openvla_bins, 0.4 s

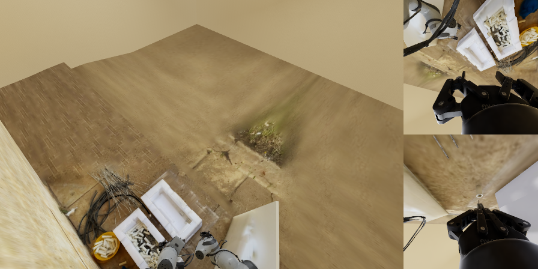R 61 873 1767, 22 0 97, -92 -32 21, 2. L -173 640 1201, -4 16 99, -99 9 -5, 87. Camera 2026, 0 -63 -78

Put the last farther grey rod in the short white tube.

123 132 125 139 132 115 1 128 128 128 128 128 128 255
